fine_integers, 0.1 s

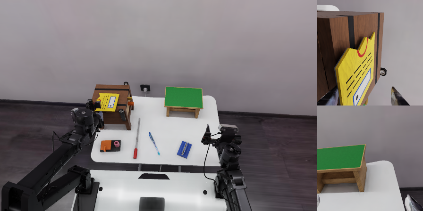R 242 -289 217, 98 4 -19, 1 -99 -13, 88. L 320 264 251, 92 0 -39, 39 1 92, 55. Camera -185 -49 1007, 57 4 -82, 3 -100 -2
24161,-28928,21706,-23401,1169,-19231,8780,32036,26416,25084,14892,15097,9838,5533

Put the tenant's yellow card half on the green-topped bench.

24161,-28931,21711,-23400,1172,-19233,8780,32040,26318,25153,14951,14947,9915,1289
